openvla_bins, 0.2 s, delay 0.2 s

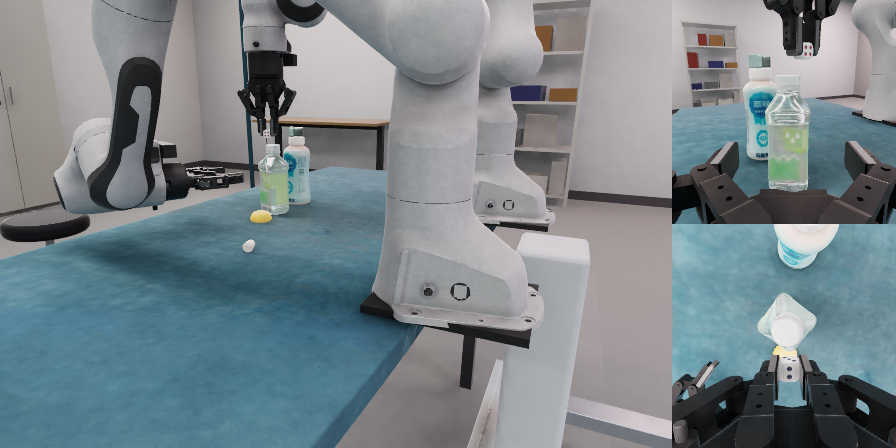R -150 -215 1035, 0 96 28, 97 7 -23, 16. L -229 -107 1019, 79 -16 60, 62 21 -76, 85. Camera 276, 0 -96 -27

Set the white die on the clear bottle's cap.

128 128 128 128 128 128 0 128 128 128 128 128 128 254
